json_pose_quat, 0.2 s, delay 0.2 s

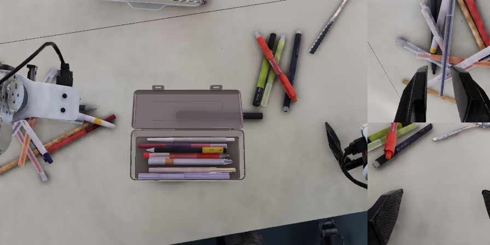R 275 -320 35, 89 13 -44, 22 -97 15, 82. L 362 187 90, 16 -4 -99, -96 24 -17, 24. Camera 142 -15 844, 20 -3 -98, -15 -99 0
{"right": {"position": [0.275, -0.320, 0.035], "rotation": [0.004, 0.839, 0.132, 0.528], "gripper": 0.082}, "left": {"position": [0.362, 0.187, 0.090], "rotation": [0.051, -0.612, 0.786, -0.065], "gripper": 0.024}}

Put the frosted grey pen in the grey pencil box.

{"left": {"position": [0.363, 0.189, 0.078], "rotation": [0.051, -0.613, 0.785, -0.067]}}
